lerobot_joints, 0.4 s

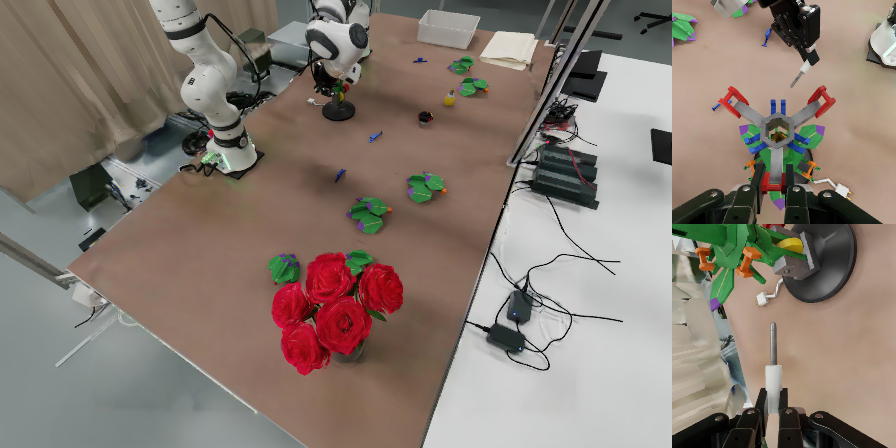R joints 18 -8 16 -141 37 103 -49, 203 -211 218, -62 25 -74, 67 -33 -67, 14. L joints -81 -25 6 -145 11 149 -14, 165 21 355, 19 -47 -86, -92 -39 1, 19. Camera 859 -1159 866, -32 51 -80, 86 50 -3
{"right_j1.pos": 18.3, "right_j2.pos": -7.6, "right_j3.pos": 15.9, "right_j4.pos": -140.9, "right_j5.pos": 37.0, "right_j6.pos": 103.2, "right_j7.pos": -49.3, "right_grip.pos": 16, "left_j1.pos": -80.5, "left_j2.pos": -24.6, "left_j3.pos": 6.2, "left_j4.pos": -144.5, "left_j5.pos": 11.4, "left_j6.pos": 149.0, "left_j7.pos": -14.1, "left_grip.pos": 22}

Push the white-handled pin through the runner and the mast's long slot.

{"right_j1.pos": 23.0, "right_j2.pos": -5.9, "right_j3.pos": 17.2, "right_j4.pos": -136.8, "right_j5.pos": 46.4, "right_j6.pos": 103.1, "right_j7.pos": -58.7, "right_grip.pos": 0, "left_j1.pos": -80.5, "left_j2.pos": -24.6, "left_j3.pos": 6.2, "left_j4.pos": -144.5, "left_j5.pos": 11.4, "left_j6.pos": 149.0, "left_j7.pos": -14.1, "left_grip.pos": 1}
